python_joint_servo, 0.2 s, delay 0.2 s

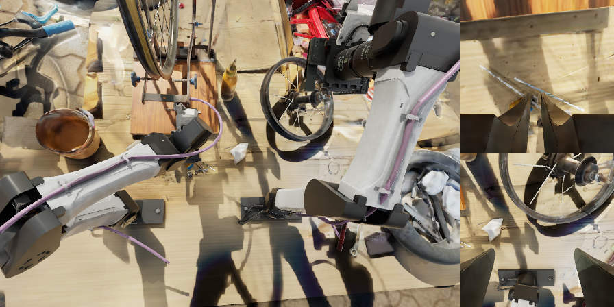R joints -12 87 114 -90 -5 -9, 275 -277 287, 48 0 -88, -2 -100 -1, 87. L joints -50 75 39 -29 -13 -45, 184 34 20, 45 -17 -88, -6 -99 16, 11. Camera -6 0 712, 26 -13 -96, -3 -99 12
right.servo_j([-0.203, 1.518, 1.998, -1.564, -0.095, -0.161])
right.gripper.move(0.087)
left.servo_j([-0.875, 1.311, 0.688, -0.505, -0.234, -0.794])
left.gripper.move(0.011)

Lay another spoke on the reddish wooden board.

left.servo_j([-0.934, 1.421, 0.855, -0.616, -0.047, -0.133])
